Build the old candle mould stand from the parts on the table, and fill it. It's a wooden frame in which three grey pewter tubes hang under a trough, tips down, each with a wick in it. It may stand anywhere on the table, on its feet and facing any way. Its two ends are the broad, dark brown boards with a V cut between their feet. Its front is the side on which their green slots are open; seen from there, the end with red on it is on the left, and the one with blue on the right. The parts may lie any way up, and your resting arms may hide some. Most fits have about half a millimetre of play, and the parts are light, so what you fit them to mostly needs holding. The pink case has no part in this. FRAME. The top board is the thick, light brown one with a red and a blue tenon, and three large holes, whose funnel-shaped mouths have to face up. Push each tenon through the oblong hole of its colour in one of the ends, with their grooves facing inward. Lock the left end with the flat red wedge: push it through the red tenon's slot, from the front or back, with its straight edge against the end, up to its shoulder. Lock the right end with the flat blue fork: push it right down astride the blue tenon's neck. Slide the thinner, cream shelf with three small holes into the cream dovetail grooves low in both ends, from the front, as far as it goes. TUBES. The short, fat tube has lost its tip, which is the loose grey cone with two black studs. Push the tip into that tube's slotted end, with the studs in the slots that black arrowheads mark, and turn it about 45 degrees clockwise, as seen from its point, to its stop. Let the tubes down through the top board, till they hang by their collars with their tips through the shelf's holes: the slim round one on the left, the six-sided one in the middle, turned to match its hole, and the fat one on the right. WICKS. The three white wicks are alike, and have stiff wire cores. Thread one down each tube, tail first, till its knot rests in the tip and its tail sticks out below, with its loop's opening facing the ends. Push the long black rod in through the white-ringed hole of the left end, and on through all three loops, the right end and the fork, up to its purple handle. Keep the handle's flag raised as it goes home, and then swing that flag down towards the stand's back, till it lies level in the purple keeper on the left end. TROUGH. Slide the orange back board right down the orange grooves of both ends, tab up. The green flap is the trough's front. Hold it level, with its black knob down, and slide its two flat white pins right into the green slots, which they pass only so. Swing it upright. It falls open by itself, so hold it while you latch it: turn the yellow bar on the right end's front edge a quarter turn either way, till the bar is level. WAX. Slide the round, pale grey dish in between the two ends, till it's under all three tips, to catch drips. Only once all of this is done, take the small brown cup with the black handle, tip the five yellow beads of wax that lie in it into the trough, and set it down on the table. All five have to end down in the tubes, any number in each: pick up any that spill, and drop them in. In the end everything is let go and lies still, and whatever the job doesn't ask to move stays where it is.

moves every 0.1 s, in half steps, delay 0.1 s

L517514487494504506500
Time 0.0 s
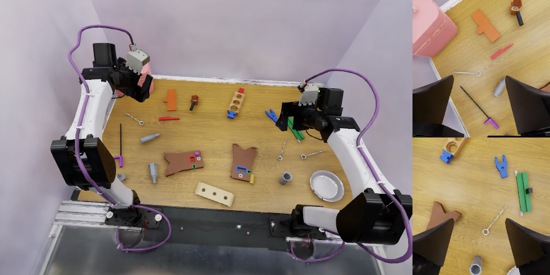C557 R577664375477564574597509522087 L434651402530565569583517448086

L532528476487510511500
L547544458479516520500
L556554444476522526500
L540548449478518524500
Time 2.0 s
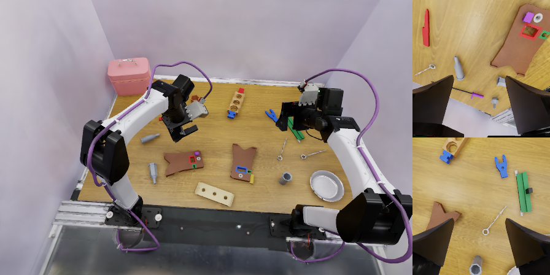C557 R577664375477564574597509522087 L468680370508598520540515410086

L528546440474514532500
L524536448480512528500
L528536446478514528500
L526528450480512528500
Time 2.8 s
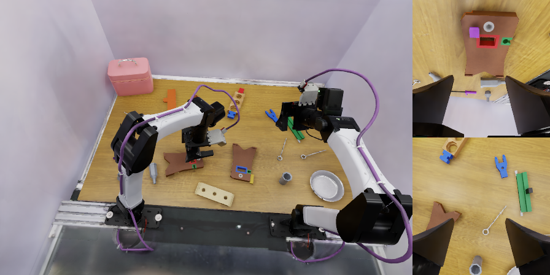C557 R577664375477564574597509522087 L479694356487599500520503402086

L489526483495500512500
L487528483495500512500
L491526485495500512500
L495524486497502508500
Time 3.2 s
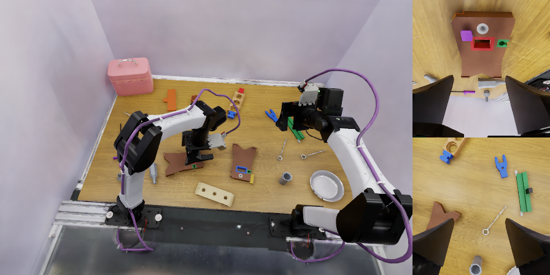C557 R577664375477564574597509522087 L479697354483599498520501402086

L493524488497500508500
L493522488497500508500
L493518490497500508500
L493514490499500508500
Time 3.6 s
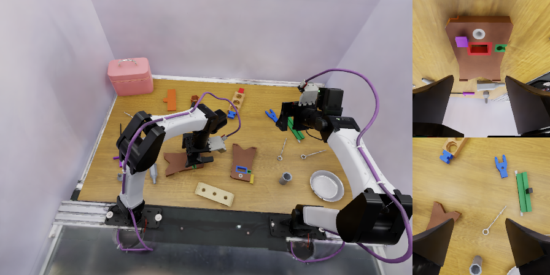C557 R577664375477564574597509522087 L479700353482598497519500402086

L491508491498500506500
L491506491498500506500
L491504493498500506500
L491502493498500506500
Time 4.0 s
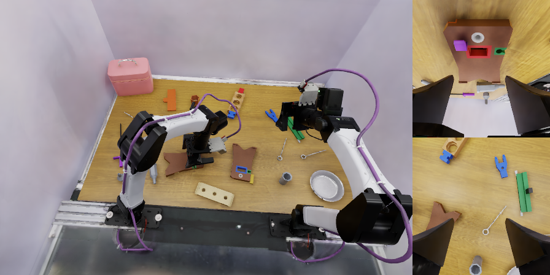C557 R577664375477564574597509522087 L479701353481598497519500402086

L493502492
L494502494
L496502496
L496502496
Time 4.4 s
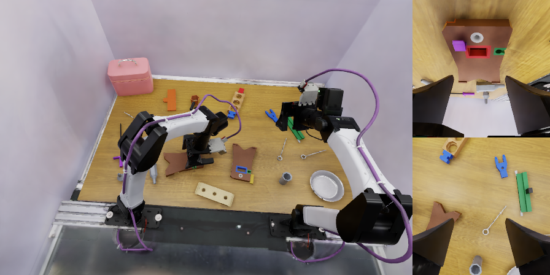C557 R577664375477564574597509522087 L479701353480598497519501402086

L496500498
hold
hold
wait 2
L496506500
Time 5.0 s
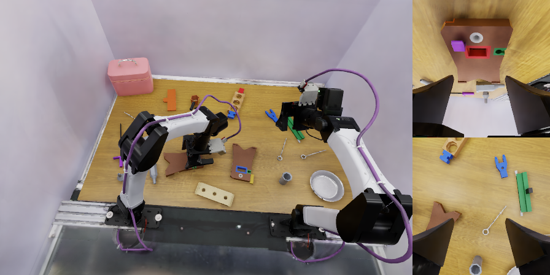C557 R577664375477564574597509522087 L478701353479598497519501402086

L494514502
L492520505
L494518506
L501518510
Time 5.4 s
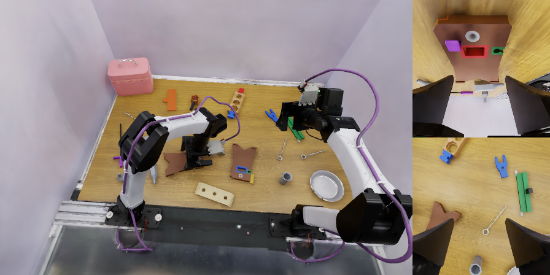C557 R577664375477564574597509522087 L477702351477597495519499402086

L503518514
L503522516
L501522516504500496500
L503516516
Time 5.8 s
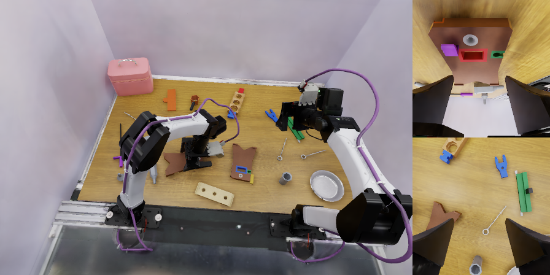C557 R577664375477564574597509522087 L476705351477597495519499402086

L503510516
L503506516
L503506516
L503506514
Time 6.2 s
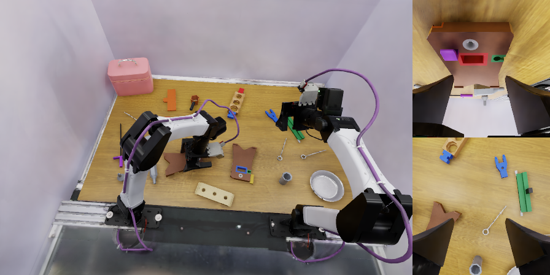C557 R577664375477564574597509522087 L477706351477597495519499402086

L501504512
L501502508
L500502504
hold
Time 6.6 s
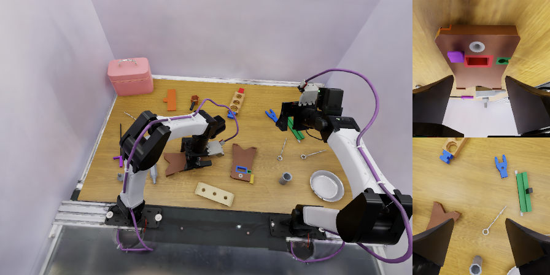C557 R577664375477564574597509522087 L477706353479598496520500402086

hold
hold
hold
L498504500
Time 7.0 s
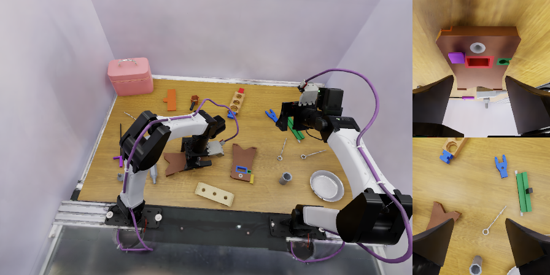C557 R577664375477564574597509522087 L477707353479598496519500402086

L498508500
L498512500
L498516500
L498518500
L498518500
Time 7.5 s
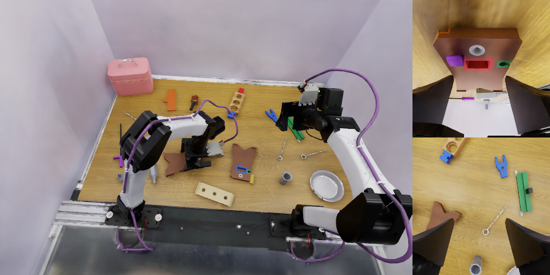C557 R577664375477564574597509522087 L476708353479598496519500402086

L498518502
L498518504
L500512504
L500508502
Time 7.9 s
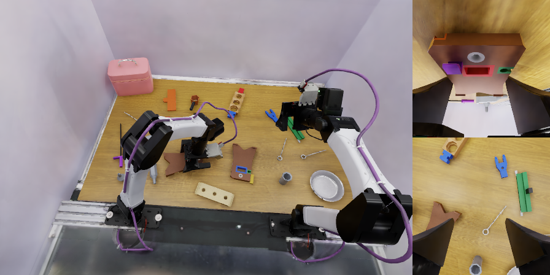C557 R577664375477564574597509522087 L476710353479598496519500402086

L502504502
hold
hold
L500502500500500500460
